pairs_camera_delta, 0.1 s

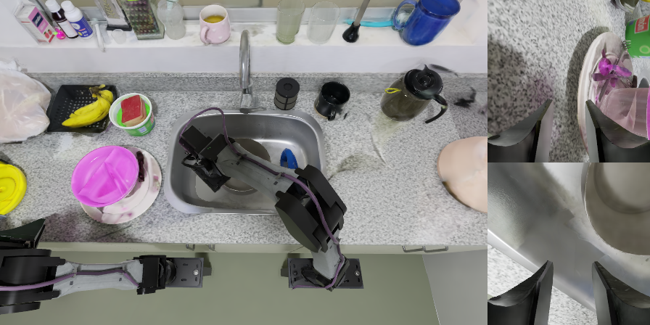R -72 61 795, -15 23 96, 69 -67 27, 35. L -589 181 727, -16 -68 72, 47 -69 -55, 28. Camera 978, -1 -40 -92

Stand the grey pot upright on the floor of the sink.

R: position x=-1 y=-3 z=-17 rotation rx=+0.2 ry=-0.3 rz=+0.7 grip=-1 | L: position x=+0 y=+0 z=+0 rotation rx=+0.0 ry=+0.0 rz=+0.0 grip=+1
